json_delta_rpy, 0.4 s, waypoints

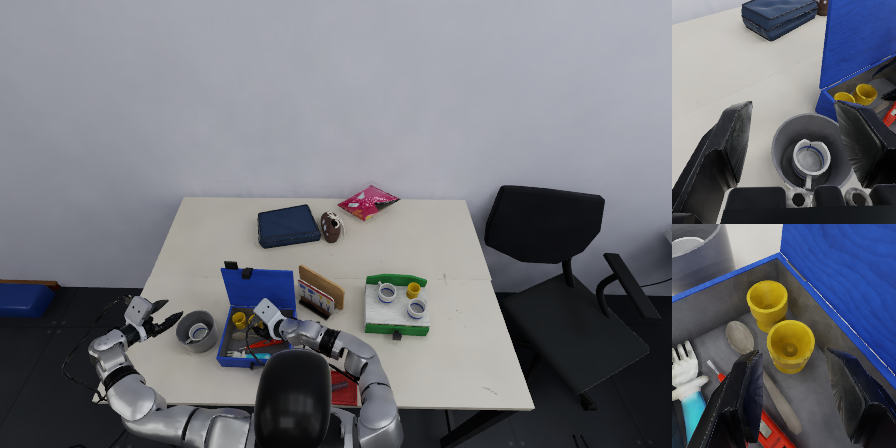R 320 160 68, 45 70 -56, 84 -54 -1, 44. L 305 373 181, 78 -50 -37, -54 -84 0, 57. Camera -116 -47 1008, 66 -2 -75, -1 -100 1

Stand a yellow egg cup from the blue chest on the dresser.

{"right": {"position": {"x": 11.7, "y": 18.7, "z": -28.3}, "rotation": {"roll": 0.5, "pitch": -0.5, "yaw": -0.3}}, "left": {"position": {"x": 0.1, "y": 0.0, "z": -0.1}, "rotation": {"roll": -0.1, "pitch": -0.1, "yaw": -0.1}, "grip": 0.68}}
